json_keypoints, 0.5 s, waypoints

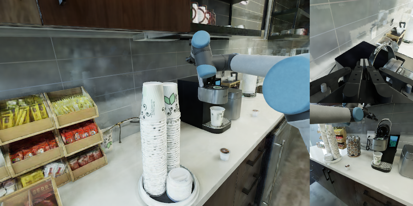R 838 -229 443, 66 -63 -42, -69 -72 0, 1. Camera 164 510 516, 81 -51 -31, -55 -83 -6
{"arm": {"points": [758.9, -153.6, 492.7, 845.0, -221.3, 442.6, 830.3, -236.6, 442.6]}}

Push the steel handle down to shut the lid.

{"arm": {"points": [798.5, -159.4, 486.7, 882.3, -228.9, 435.3, 868.2, -243.1, 435.4]}}
